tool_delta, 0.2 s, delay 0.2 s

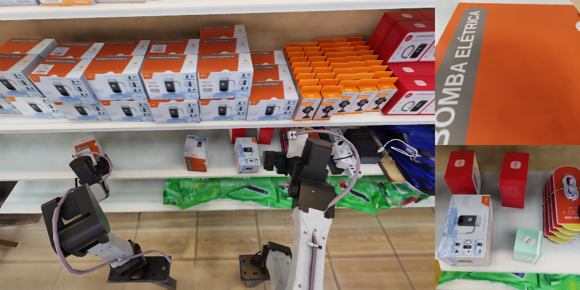R 207 533 385, -3 53 85, 100 2 3, 94. L -531 711 478, -50 38 78, 84 1 54, 67. Camera 748, -1 78 62, 100 1 0

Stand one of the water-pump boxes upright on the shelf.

R500500500 L553498475522508486483
